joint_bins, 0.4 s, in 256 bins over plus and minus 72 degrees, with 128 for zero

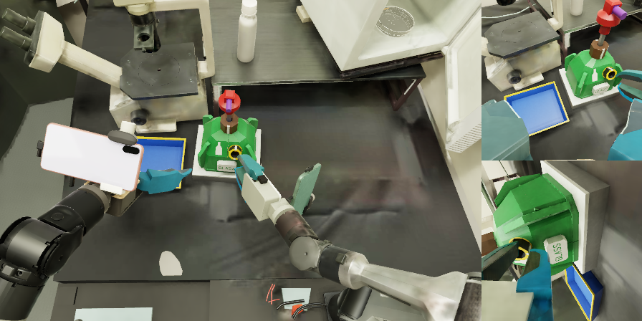R joints 52 72 -24 67 -32 -165, 346 -71 131, 85 27 -45, -50 12 -86, 16. L joints -27 59 -66 6 47 134, 322 119 261, 73 -37 -57, -46 -89 -2, 25. Camera -2 10 846, 45 -10 -89, -12 -99 5

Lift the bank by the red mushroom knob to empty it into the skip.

129 125 129 133 128 123 33 128 128 128 128 128 128 48
